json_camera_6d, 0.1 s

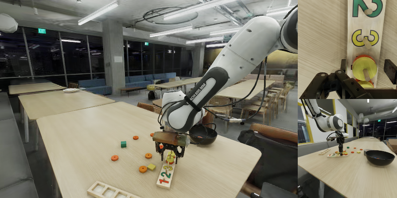R 100 299 703, 0 97 23, -95 -8 31, 62. Camera 482, -1 -97 -24
{"arm": {"position": [0.100, 0.299, 0.703], "rotation": [-0.321, 0.215, -0.922, -0.947, -0.077, 0.312], "gripper": 0.062}}

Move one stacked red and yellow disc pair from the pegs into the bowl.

{"arm": {"position": [0.102, 0.297, 0.702], "rotation": [-0.322, 0.224, -0.920, -0.947, -0.075, 0.313], "gripper": 0.061}}
